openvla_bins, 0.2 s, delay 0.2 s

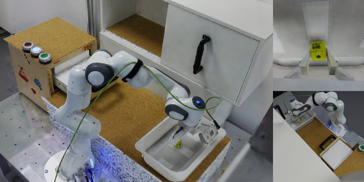R 212 270 1617, -20 65 73, -68 45 -58, 35. Camera 1284, 5 -75 -66

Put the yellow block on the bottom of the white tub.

128 128 128 128 129 129 0
